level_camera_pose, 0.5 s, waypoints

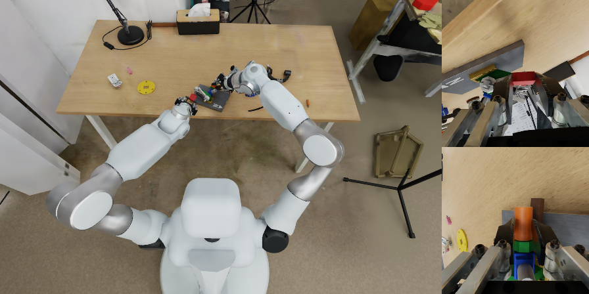R -24 831 776, -52 69 50, 66 70 -27, 20. L -123 812 676, 10 55 83, -86 -38 36, 25. Camera 877, 1 88 48, 100 -1 0
R494708444448569550566570473020 L469703419510555583414462536025

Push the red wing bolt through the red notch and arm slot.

R494708444448569550566570473008 L470703421510556583415462536014
